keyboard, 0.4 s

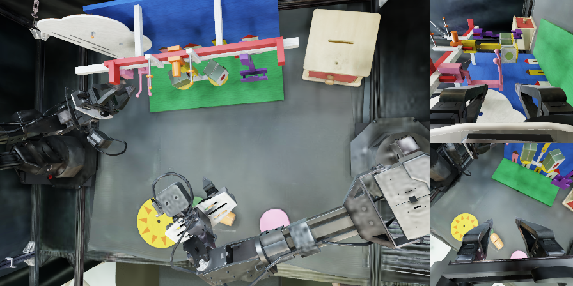R -203 667 -68, -36 75 55, 83 -1 56, 52. L -389 693 179, 92 1 38, 0 100 -2, 40. Camera 875, -23 97 5, 97 23 0

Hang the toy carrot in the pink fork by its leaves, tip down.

R> d2 f25 s37 q7 l9 z6
